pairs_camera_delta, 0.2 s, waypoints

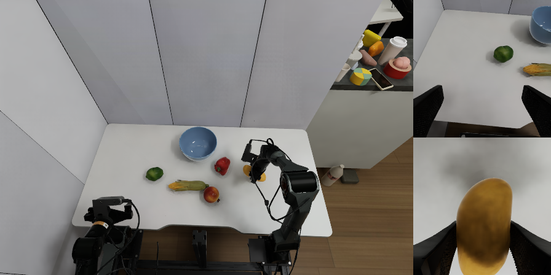R 232 174 1112, -10 52 85, 42 -75 51, 56. L -346 255 869, -3 -28 96, 100 -5 1, 100. Camera 1091, 0 -57 -82

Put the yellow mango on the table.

R: position x=+0 y=+0 z=+0 rotation rx=+0.0 ry=+0.0 rz=-0.1 grip=-37
